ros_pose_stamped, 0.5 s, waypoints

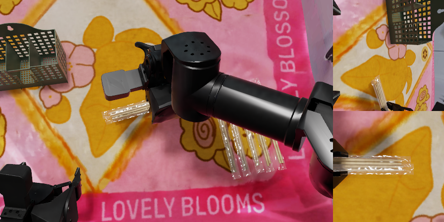R 502 21 39, -5 20 -98, 97 26 0, 20. L 354 229 93, 78 -13 -61, -13 -99 3, 105. Camera 206 -1 952, 29 -1 -96, -3 -100 0
right_pose: {position: {x: 0.5023, y: 0.0206, z: 0.0390}, orientation: {x: -0.606, y: -0.789, z: -0.063, w: 0.081}}
right_gripper: {position: 0.0202}
left_pose: {position: {x: 0.3543, y: 0.2293, z: 0.0927}, orientation: {x: 0.895, y: -0.053, z: 0.441, w: 0.044}}
left_gripper: {position: 0.1046}

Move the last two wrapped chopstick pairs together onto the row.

right_pose: {position: {x: 0.4797, y: -0.0208, z: 0.0434}, orientation: {x: -0.798, y: -0.593, z: -0.083, w: 0.063}}
right_gripper: {position: 0.0173}
